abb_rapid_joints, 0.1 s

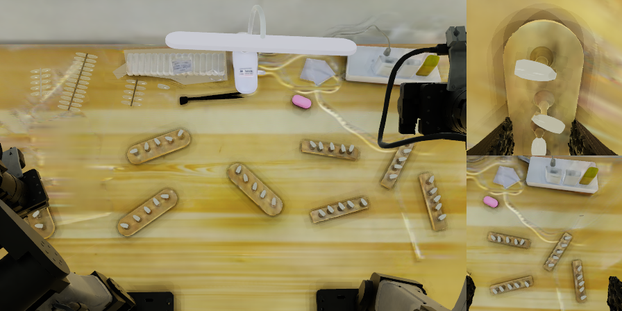R joints -13 77 96 -82 -5 -12, 278 -271 308, 46 0 -89, 1 -100 0, 94. L joints 41 96 53 -48 0 15, 196 404 18, -2 -2 -100, 44 -90 1, 39. Camera 1 22 967, 30 0 -96, -1 -100 0
T_ROB_R: MoveAbsJ [-12.5,76.7,95.8,-82.2,-5.4,-11.7], vmax, fine, tool0;
T_ROB_R: g_MoveTo 94.0;
T_ROB_L: MoveAbsJ [41.5,96.4,53.2,-48.1,-0.1,14.9], vmax, fine, tool0;
T_ROB_L: g_MoveTo 38.8;

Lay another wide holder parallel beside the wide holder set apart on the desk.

T_ROB_L: MoveAbsJ [33.2,85.4,52.2,-56.8,0.3,5.2], vmax, fine, tool0;
T_ROB_L: g_MoveTo 28.5;
